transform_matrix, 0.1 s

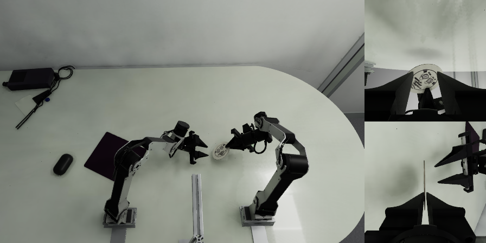R 288 -195 97, 0 72 -69, 26 67 69, 3. L 283 -95 60, -2 -85 -53, 100 -1 -2, 43. Camera -150 47 1004, 54 -3 -84, -2 -100 2
right matrix: -0.965 0.261 0.001 0.288 0.182 0.671 0.719 -0.195 0.187 0.694 -0.695 0.097; gripper: 0.003
left matrix: -0.015 1.000 -0.018 0.283 0.528 -0.008 -0.849 -0.095 -0.849 -0.022 -0.527 0.060; gripper: 0.043

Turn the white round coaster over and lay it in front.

right matrix: -0.956 0.293 0.006 0.289 0.207 0.661 0.721 -0.197 0.207 0.691 -0.693 0.101; gripper: 0.000
left matrix: -0.001 1.000 -0.011 0.288 0.508 -0.009 -0.861 -0.094 -0.862 -0.007 -0.508 0.081; gripper: 0.041
